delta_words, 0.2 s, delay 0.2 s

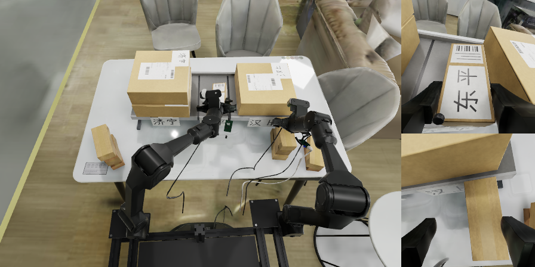R 340 769 476, -9 88 47, 98 15 -10, 83. L 71 749 589, 17 46 87, 98 -19 -10, 60. Camera 954, -1 87 50, 100 1 0

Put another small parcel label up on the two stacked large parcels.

R right 17 down 2 away 15 tipaway 2 ccw 3 tipright 7 open 1 L left 17 down 2 away 16 tipaway 6 tipleft 8 close 11
